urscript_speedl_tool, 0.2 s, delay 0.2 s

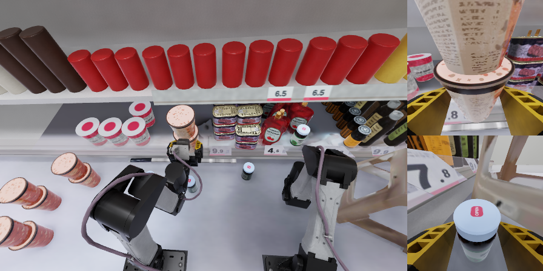R 464 766 291, 95 18 26, 26 -1 -96, 63. L -116 597 380, 9 3 100, 100 0 -9, 76. Camera 700, -7 82 57, 100 8 0

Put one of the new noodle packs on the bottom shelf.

speedl(in_tool([0.035, -0.001, -0.078, 0.00, 0.00, 0.01]), a=5) # right
rq_move(29) # right
speedl(in_tool([0.006, 0.001, 0.131, 0.00, 0.00, 0.00]), a=5) # left
rq_move(64) # left
